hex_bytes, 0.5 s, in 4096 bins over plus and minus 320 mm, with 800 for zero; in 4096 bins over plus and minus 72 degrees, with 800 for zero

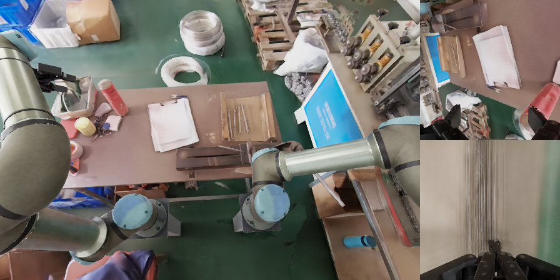R 952 1007 227, -1 100 7, -100 0 -9, 1. L -508 554 518, 64 70 30, -75 66 7, 88. Camera 935, 0 89 46, 100 0 0

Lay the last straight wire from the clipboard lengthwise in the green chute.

8007FD80B8047FF7FDD07800800800800800800000
